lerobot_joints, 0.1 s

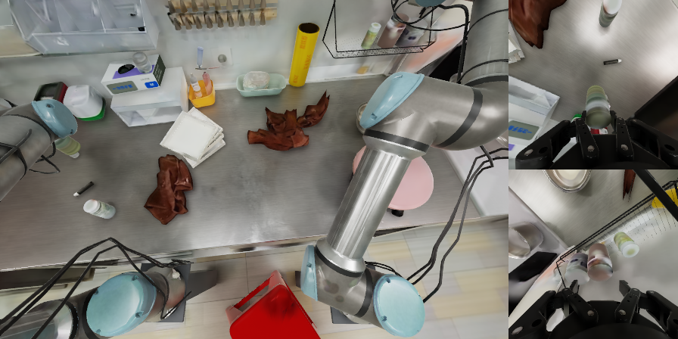R joints 69 -39 29 -112 -95 6, 920 -540 332, 46 -28 -84, 48 87 -2, 87. L joints 112 -90 116 -140 -83 -15, 449 664 222, 32 27 -91, -63 78 1, 50. Camera 77 10 746, 43 1 -90, 1 -100 0
{"right_j1.pos": 69.4, "right_j2.pos": -38.8, "right_j3.pos": 28.7, "right_j4.pos": -112.3, "right_j5.pos": -95.4, "right_j6.pos": 6.5, "right_grip.pos": 100, "left_j1.pos": 112.0, "left_j2.pos": -90.0, "left_j3.pos": 115.9, "left_j4.pos": -139.7, "left_j5.pos": -83.0, "left_j6.pos": -15.2, "left_grip.pos": 57}

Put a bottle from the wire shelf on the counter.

{"right_j1.pos": 69.4, "right_j2.pos": -38.8, "right_j3.pos": 28.7, "right_j4.pos": -112.3, "right_j5.pos": -95.4, "right_j6.pos": 6.5, "right_grip.pos": 100, "left_j1.pos": 99.3, "left_j2.pos": -92.4, "left_j3.pos": 118.8, "left_j4.pos": -140.4, "left_j5.pos": -83.9, "left_j6.pos": -13.2, "left_grip.pos": 12}
